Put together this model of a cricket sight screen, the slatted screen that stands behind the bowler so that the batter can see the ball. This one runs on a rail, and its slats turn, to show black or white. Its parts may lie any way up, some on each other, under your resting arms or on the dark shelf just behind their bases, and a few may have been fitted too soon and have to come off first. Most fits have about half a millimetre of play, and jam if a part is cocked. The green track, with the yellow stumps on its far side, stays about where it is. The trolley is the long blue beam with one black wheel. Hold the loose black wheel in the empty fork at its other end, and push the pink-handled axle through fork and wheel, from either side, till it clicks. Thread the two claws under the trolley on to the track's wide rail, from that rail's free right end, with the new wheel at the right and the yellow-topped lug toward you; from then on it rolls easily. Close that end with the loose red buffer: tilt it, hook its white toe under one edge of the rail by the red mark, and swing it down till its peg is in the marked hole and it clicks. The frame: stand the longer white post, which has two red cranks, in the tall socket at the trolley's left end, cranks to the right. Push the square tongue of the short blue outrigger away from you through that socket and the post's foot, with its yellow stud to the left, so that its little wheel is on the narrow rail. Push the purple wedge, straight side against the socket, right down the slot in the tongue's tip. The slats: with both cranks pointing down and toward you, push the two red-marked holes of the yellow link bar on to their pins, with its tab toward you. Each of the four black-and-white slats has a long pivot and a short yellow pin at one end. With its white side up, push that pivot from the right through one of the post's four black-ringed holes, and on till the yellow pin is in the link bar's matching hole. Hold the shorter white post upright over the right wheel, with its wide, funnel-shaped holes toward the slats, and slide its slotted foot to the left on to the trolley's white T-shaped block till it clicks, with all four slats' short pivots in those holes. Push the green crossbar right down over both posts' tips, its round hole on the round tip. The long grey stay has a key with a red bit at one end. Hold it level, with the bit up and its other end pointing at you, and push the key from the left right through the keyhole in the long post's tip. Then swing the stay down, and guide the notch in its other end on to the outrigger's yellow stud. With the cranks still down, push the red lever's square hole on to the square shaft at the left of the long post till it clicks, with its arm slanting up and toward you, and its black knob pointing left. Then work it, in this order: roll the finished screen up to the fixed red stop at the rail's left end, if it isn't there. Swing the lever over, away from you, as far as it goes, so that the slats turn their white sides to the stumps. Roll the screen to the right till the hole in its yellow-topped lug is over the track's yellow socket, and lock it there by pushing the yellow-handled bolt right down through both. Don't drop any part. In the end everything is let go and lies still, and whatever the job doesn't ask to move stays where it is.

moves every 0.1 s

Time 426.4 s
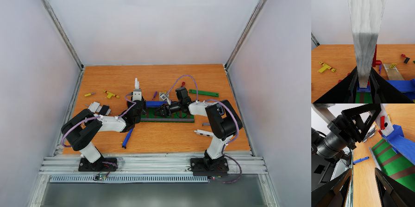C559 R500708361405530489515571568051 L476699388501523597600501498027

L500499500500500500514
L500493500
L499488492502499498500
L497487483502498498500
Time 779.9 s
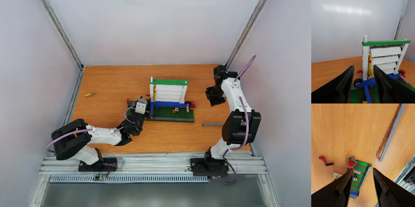C559 R581698372503599510524509403042 L489679368526495596596502474043

R505481511513506502500
R504481511513506502500
R504481510512505502500
R503483509511504502500
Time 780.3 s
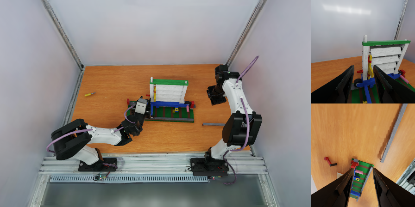C559 R582695373503599516521515403042 L489679368526495596596502474043

R501489507508503502500
R498495505504501502500
R497501503
R498502501
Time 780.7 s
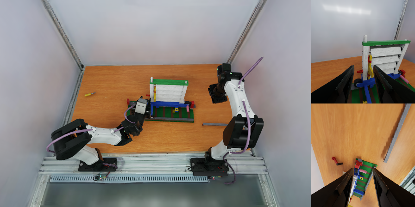C559 R582693375503597522519521404042 L489679368526495596596502474043

R499502500
R499502499
R500503499
R500502499
R500502499
R500502499
R500502499
R500502499
R500502499
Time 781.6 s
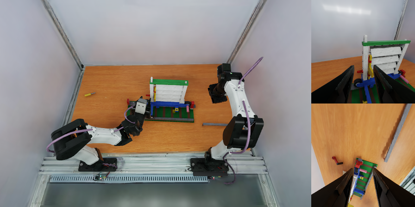C559 R582693375502598522519521404042 L489679368526495596596502474043

hold
R504513491497504499500
R508525483495509499500
R511533477494512498500
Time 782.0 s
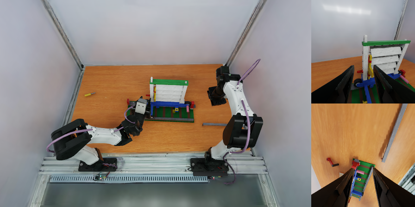C559 R582699371502599515516515402042 L489679368526495596596502474043

R513532475496513497500
R512526478499512497500
R510525478500511496500
R509516486502509496500
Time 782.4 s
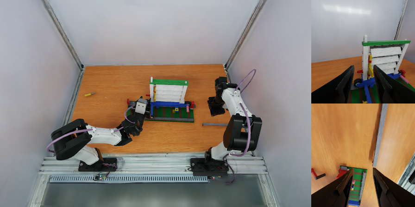C559 R584711361503600506507505400042 L489679368526495596596502474043

R507515487502507497500
R506513489502505497500
R505513488501504497500
R504511489501503497500
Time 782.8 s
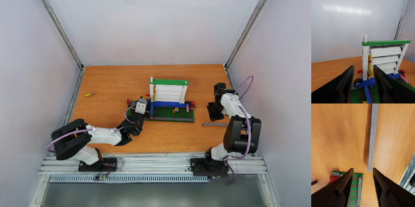C559 R584716357504600503503503400042 L489679368526495596596502474043

R505507493501503497500
R505504494502503497500
R505502495502502497500
R504502495502502497500
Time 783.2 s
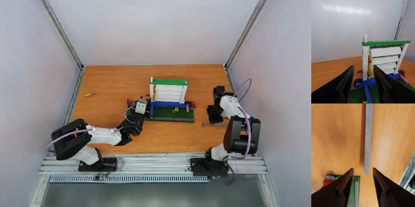C559 R584720354504600501502501400042 L489679368526495596596502474043

R504501495502502498500
R504501495502502498500
R504501495502502498500
R504500497502502498500
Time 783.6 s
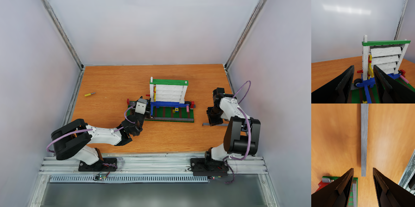C559 R584722352504600499502499400042 L489679368526495596596502474043

R503498499502502498500
R504496501503502497500
R504496501503501498500
R504496501502501498500
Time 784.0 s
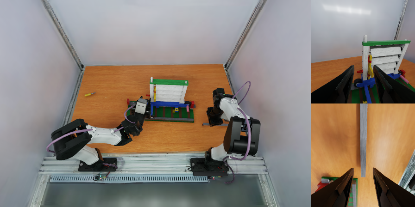C559 R584722352504600500501499400042 L489679368526495596596502474043

R503496500502501498500
R503496500502501498500
R503497500
R502499500
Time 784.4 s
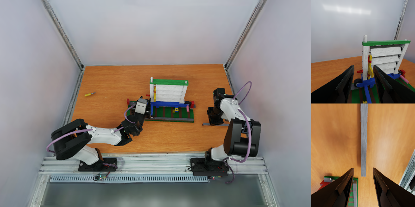C559 R585721352506600502501502400042 L489679368526495596596502474043

hold
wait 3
R499497499498494499500
R498492497497488498500
R498490497496481497500
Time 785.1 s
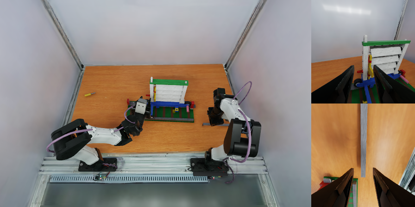C559 R585721352507600501501501400042 L489679368526495596596502474043

R497487498495476497500
R496486501496471497500
R496486504496469496500
R496488503496468496500
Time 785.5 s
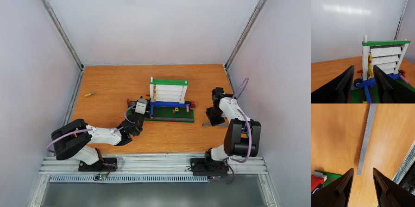C559 R585719350510599498525496403042 L489679368526495596596502474043

R496488502495467496500
R496489503495467496500
R497489503494467496500
R497491503494467496500
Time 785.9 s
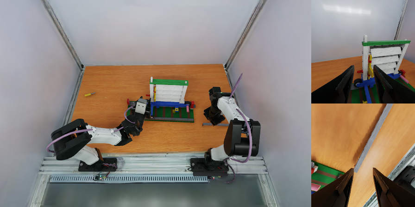C559 R584718350514599497550491414042 L489679368526495596596502474043

R497491503493467497500
R497493503493467497500
R497493503493467497500
R496494503492467496500
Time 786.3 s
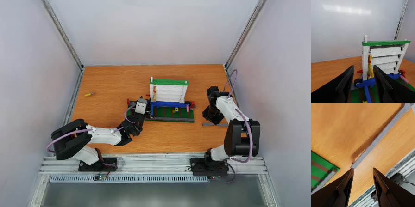C559 R584717350518598496570485431042 L489679368526495596596502474043

R496495503492467496500
R496495503491467496500
R497495504491468496500
R497494504491468497500
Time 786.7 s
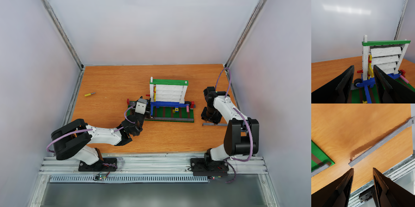C559 R583717349522597495586478453042 L489679368526495596596502474043

R497494504491468497500
R497494504491468497500
R496495504491468497500
R496495504490468496500
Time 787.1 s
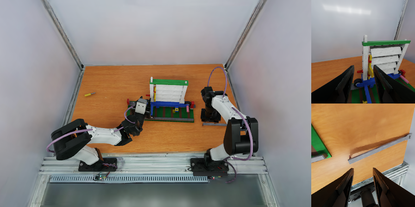C559 R583717349525597494593474476042 L489679368526495596596502474043

R496495505490468496500
R496495505490468496500
R496496505490468497500
R497496504490468497500
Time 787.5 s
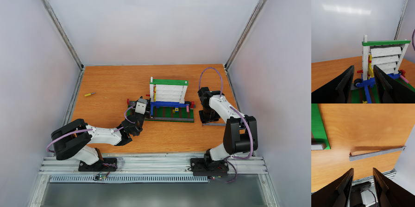C559 R582717349531595494595470507042 L489679368526495596596502474043

R496496504489468497500
R496496504488468496500
R496497504488468496500
R496497504488468496500
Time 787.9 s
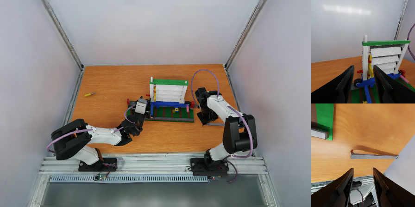C559 R581717349535594495589469534042 L489679368526495596596502474043

R496496504488469496500
R496497504488469496500
R496498504487469496500
R496498504487469496500
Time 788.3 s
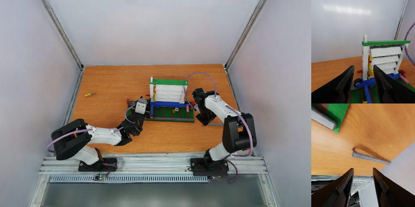C559 R581717350539592496578470556042 L489679368526495596596502474043

R496498504487469496500
R495499503486469496500
R495500503486469496500
R495501503486469495500
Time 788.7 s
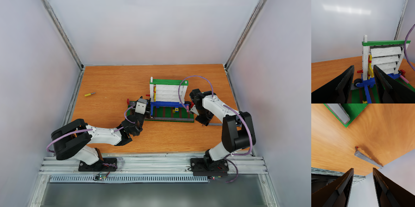C559 R580717351543590497557475578042 L489679368526495596596502474043

R496501503486469495500
R496502503485470495500
R496504503485470495500
R495506502485471495500
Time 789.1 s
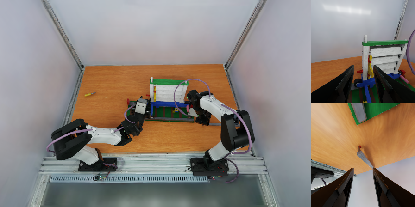C559 R579717352547588499535483592042 L489679368526495596596502474043

R495506502486471495500
R495508501487473495500
R496510501487476495500
R496508501490482497500
